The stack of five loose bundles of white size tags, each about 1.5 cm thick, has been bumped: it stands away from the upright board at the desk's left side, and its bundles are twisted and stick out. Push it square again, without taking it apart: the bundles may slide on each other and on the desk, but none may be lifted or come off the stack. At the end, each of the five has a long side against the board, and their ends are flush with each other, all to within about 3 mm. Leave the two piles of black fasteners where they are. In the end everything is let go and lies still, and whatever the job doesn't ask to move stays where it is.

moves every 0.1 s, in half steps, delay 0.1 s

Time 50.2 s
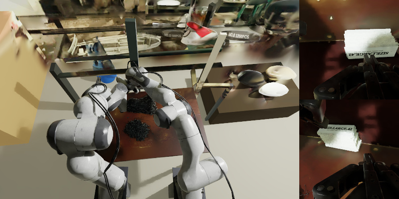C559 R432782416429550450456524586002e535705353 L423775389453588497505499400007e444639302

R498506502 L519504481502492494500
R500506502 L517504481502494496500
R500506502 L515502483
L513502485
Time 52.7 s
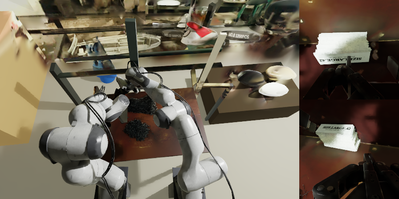C559 R431783417429550450456524587002e535706353 L424780370449586496505499400069e441638293

L479496422503506510513
L475498418503508512500
L479496432503506510500
L476508438503506508500
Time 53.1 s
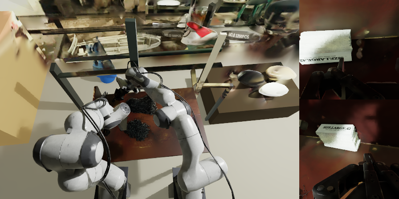C559 R431783417429550450456524587002e535706353 L422781359445583497502498400087e438637286

L469518448503506508500
L464528464503506508500
L468538476504504504500
L471546490
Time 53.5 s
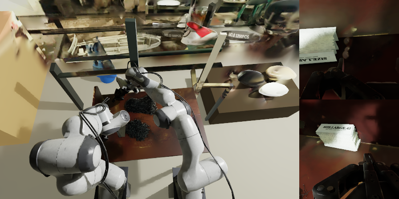C559 R432783417429550450456524586002e535706353 L418784352441581499500499400087e437637284

L472550498
L476544500
L480536503
L483526509
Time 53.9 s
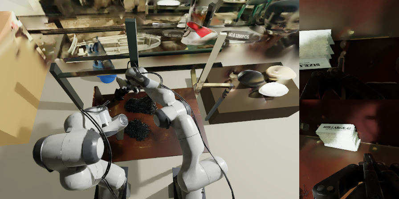C559 R432783417429550450456524586002e535706353 L416789350441581500500500400087e438637288

L483518515
L483514519
L482514523
L480514525
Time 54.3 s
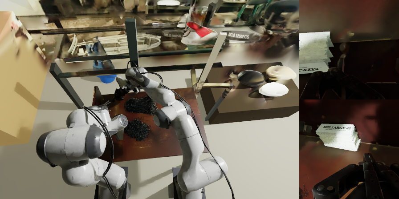C559 R432783417429550450456524586002e535706353 L415791350441581500500500400087e440638293

L482512523
L485510521
L487510519
L489508519
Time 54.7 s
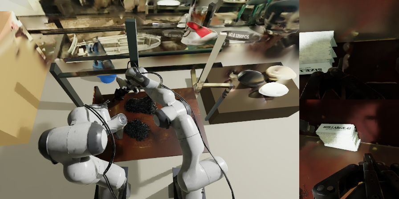C559 R432783417429550450456524586002e535706353 L414792352441581500500500400087e440638295

L489508519
L489508519
L489508519
L489508515
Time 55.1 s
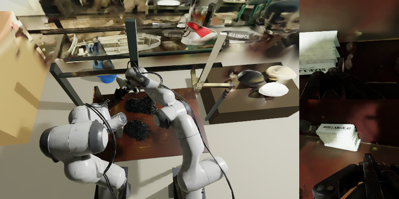C559 R432783417429550450456524586002e535706353 L413792354441581500500500400087e441638297

L489508511
L489508509
L491506509
L491506507
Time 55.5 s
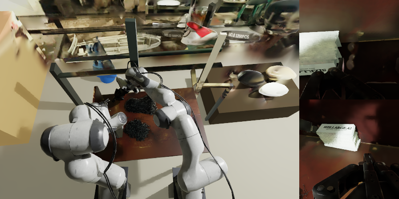C559 R432783417429550450456524586002e535706353 L413793355441581500500500400087e441638298

L494504506
L496502504
hold
hold
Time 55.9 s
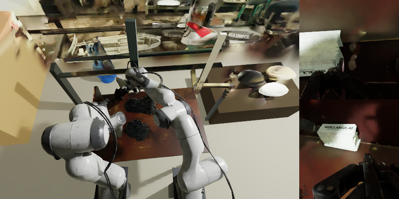C559 R432783417429550450456524586002e535706353 L412793356441581500499500400087e441639299

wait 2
R477510484 L507494482
R452520471 L514490465
R450520471 L515490463
R432526467 L526464466
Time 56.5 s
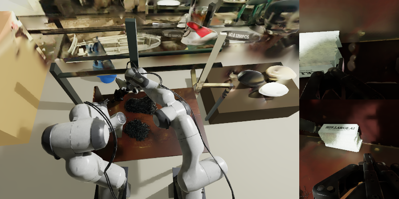C559 R430784414430550449455525586002e534706352 L412794354441581500499499400087e441639299

R422532471 L536440474
R433530481502506502498 L533438480
R431532485502508502498 L541426489
R428530491502508504498 L546422495498500498500
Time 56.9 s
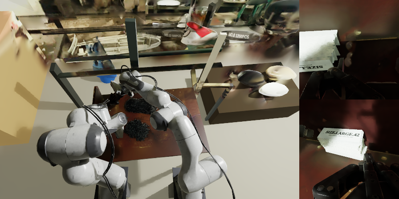C559 R422787408432551448454525585002e530707350 L415789354441581501500501400087e439638292

R434526498502508504498 L549428515499496492500
R438522502502508506498 L550436533497494488500
R449516509502508506498 L543448549497492484500
R461512513502508506498 L536458555495492486500
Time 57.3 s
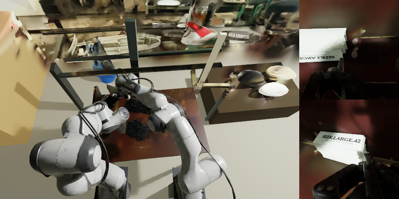C559 R416790404432552448454526585002e527709349 L421781358446584501503503400087e437637283

R471508518502508506498 L529472540495494490500
R473508516500508506498 L526480534493496491500
R473508514500508506498 L522488526491496491500
R471508510500508506498 L523492522491496491500
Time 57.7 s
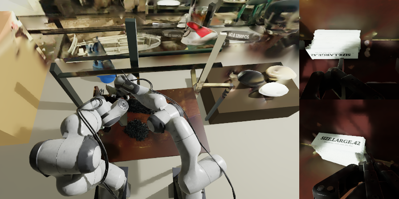C559 R415790403432552448454525585002e526710349 L425776367451587501506504400087e437637283

R471508510502508506498 L521494519490496493500
R473508510502508506498 L517496511492498495500
R474508506502508506498 L516500503492500495500
R474510502500508506498 L514500495492500497500
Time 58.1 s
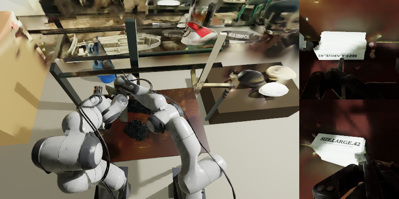C559 R414790403432552448454525585002e526710349 L426775371454589500508504400087e438637285

R474508500500508506498 L513502491492500497500
R476508498502508506498 L513502491492500497500
R478506499502508506498 L513500491492500497500
R480504499502506506498 L511500493494500498500
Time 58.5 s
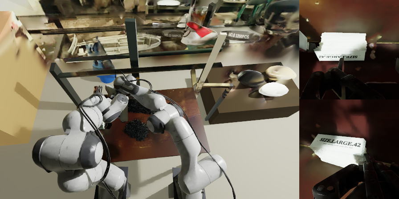C559 R413791402432551448455526585002e526710348 L427775371454589499508503400087e438637286

R482500497502506506498 L504498494
R482498497502504506498 L500498496
R482498495504504506498
R482498495504504506498
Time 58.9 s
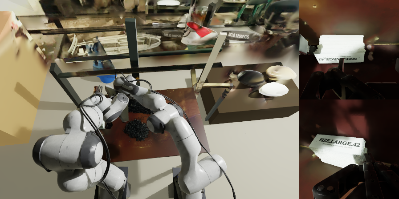C559 R413792401432551448455527585002e526709348 L428775370455589497508500400087e438637286

R482500497504506506498
R482500499504506506498
R484500501504504506498
R484500501504504506498
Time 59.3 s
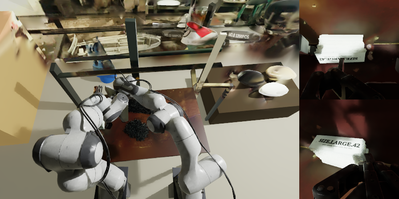C559 R413791401432551448455527585002e526708348 L428775370455589496508500400087e438637286

R484500503504504506498
R486502503504504506498
R490500501
R496500502
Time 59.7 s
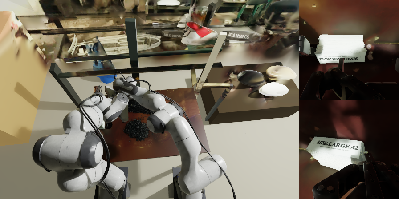C559 R411792401430550450456525586002e525708348 L428775370455589496508500400087e438637286

hold
hold
hold
hold
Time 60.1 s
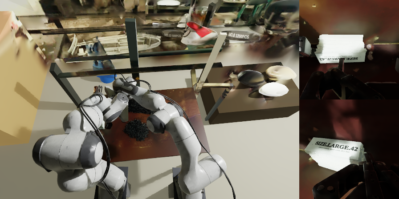C559 R410791401429550451456524587002e525708348 L428775370455589496508500400087e438637286

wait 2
R502498526
R504494552
R524488562 L501508508500500494500
R546486557 L501516518501500490500
R567488549496496496498 L502534536502500476500
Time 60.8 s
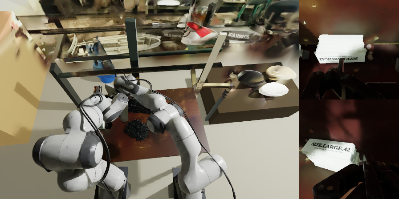C559 R411789406427550452457522588002e526709349 L428775370456590496508500400087e438637287

R576486539496496496498 L500552552502502468500
R580482533496494496498 L494566560503502462500
R580478527498494494498 L488576563503500462500
R577478521498492494498 L478580557502500466500
